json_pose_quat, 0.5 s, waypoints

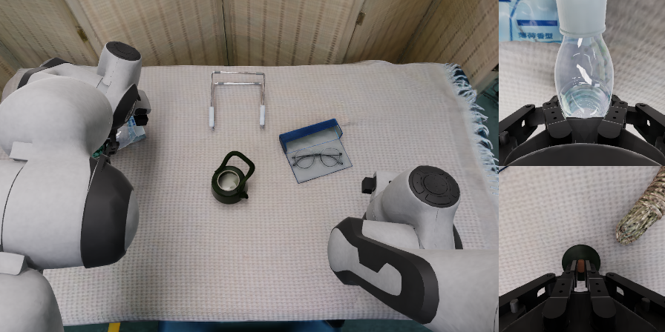R 372 -266 78, 0 0 -100, -9 -100 0, 10. L 606 413 34, -22 44 -87, -89 -45 0, 57. Camera 191 -23 852, 41 4 -91, 5 -100 -2
{"right": {"position": [0.372, -0.266, 0.078], "rotation": [0.000, 0.999, -0.048, 0.001], "gripper": 0.010}, "left": {"position": [0.606, 0.413, 0.034], "rotation": [0.134, -0.823, 0.508, 0.218], "gripper": 0.057}}

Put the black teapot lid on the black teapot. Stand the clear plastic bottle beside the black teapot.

{"right": {"position": [0.371, -0.265, 0.089], "rotation": [-0.001, 0.999, -0.047, -0.001], "gripper": 0.000}, "left": {"position": [0.604, 0.413, 0.067], "rotation": [0.135, -0.822, 0.508, 0.219], "gripper": 0.017}}
